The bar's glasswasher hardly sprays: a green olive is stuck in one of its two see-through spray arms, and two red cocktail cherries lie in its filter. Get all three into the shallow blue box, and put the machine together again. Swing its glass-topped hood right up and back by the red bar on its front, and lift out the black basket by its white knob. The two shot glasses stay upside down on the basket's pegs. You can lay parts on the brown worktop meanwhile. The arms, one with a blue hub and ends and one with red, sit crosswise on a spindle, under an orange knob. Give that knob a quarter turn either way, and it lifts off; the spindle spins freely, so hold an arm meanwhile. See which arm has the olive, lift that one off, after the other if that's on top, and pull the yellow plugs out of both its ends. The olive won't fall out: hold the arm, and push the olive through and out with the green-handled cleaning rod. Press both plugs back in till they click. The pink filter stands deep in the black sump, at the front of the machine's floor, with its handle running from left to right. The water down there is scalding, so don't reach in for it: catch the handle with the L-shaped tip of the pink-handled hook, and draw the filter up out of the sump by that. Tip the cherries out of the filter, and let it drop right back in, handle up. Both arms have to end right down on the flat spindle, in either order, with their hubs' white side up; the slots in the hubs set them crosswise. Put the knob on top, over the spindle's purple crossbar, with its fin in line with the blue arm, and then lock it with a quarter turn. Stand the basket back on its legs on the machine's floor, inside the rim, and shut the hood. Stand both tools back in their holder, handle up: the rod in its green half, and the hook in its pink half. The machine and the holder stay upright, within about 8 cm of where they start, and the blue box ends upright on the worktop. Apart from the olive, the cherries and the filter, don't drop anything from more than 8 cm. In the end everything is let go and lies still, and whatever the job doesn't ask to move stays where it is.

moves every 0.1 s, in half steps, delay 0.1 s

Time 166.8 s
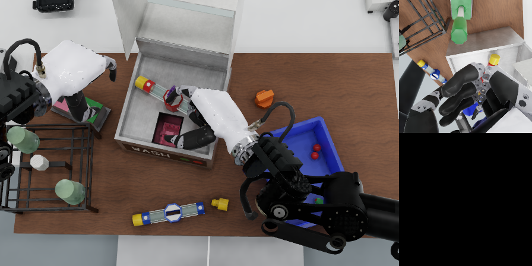C575 R479692309404527505503491600058e581661258 L453682317536592485542498591052e387618246

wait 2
R519490484504498500500
R539480468506498501500
R552494457510500501496 L524502498498502502500
R554512451514500501500 L548504498498502504500
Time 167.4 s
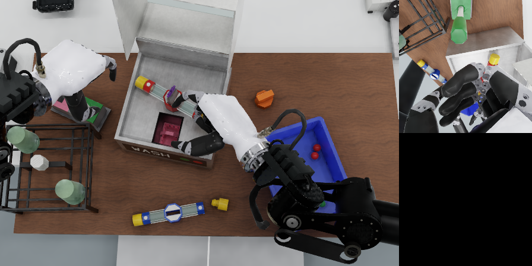C575 R484689305404526505501487599058e586661256 L453682317536592485541498591052e388618247

R539516460510498499500 L550502496
R537522463508498497500 L550504496500506502500
R540526454512498495500e537524445 L554508497
R537530459505500493500e531530443 L552506495
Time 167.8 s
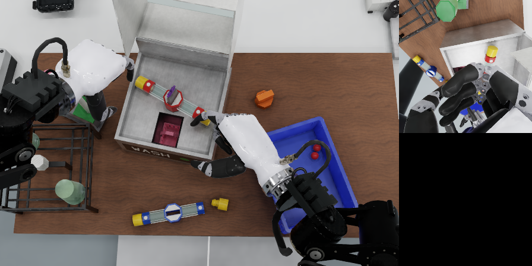C575 R492692296404527506499477597058e594661249 L461682317534593485542500591052e392620252

R531534459499500490494 L552508499500504500500
R530538453499498484494 L555510505
R525534460497498486500 L546510502
R521536462496498482500e510526455 L543514508
